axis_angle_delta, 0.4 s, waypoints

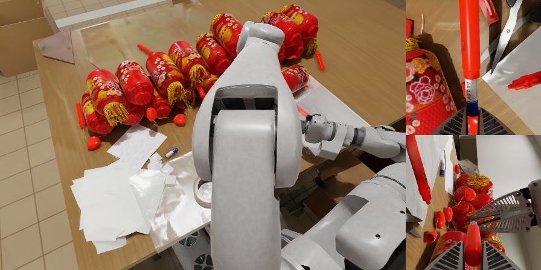R 345 -188 116, 77 64 -5, 8 -2 100, 20. L 452 -91 122, 26 -6 -96, -62 75 -21, 12. Camera 55 287 749, 48 -33 -81, -56 -83 0

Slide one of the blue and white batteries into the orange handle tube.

right gripper: 0.0
left position: -0.3 -0.2 0.0; rotation: 0.99 0.05 0.10 0.1; gripper: 0.0
